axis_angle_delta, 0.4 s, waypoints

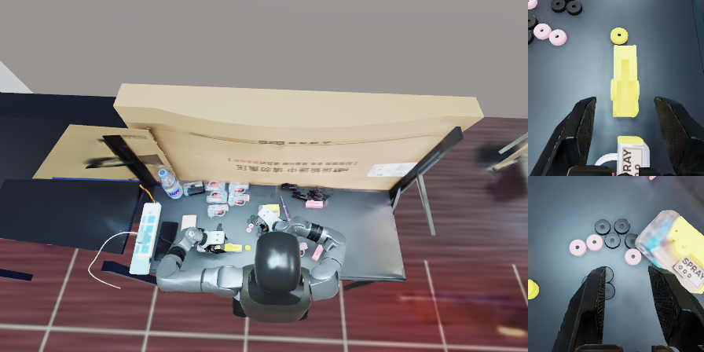R 254 43 70, 41 47 -78, 76 -65 0, 32. L 156 195 53, -1 -67 -75, -100 0 1, 46. Camera -86 41 1152, 46 1 -89, 5 -100 1

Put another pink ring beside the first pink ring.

right position: 0.5 0.3 -0.7; rotation: -0.05 0.13 -0.99 6.7; gripper: 3.1
left position: 2.1 0.2 2.1; rotation: 0.01 -0.04 1.00 1.0; gripper: 5.0
